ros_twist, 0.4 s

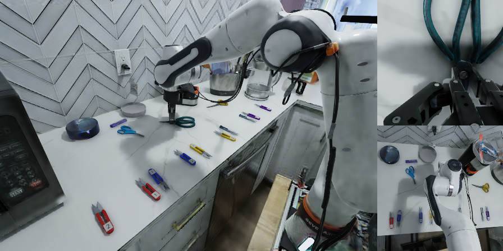R 655 -78 13, 0 -1 -100, -67 74 0, 19. Camera 152 512 478, 48 -70 -53, -81 -59 5

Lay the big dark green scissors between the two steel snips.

twist: {linear: {x: -0.003, y: -0.004, z: 0.050}, angular: {x: 0.00, y: 0.01, z: -0.02}}
gripper: {position: 0.001}
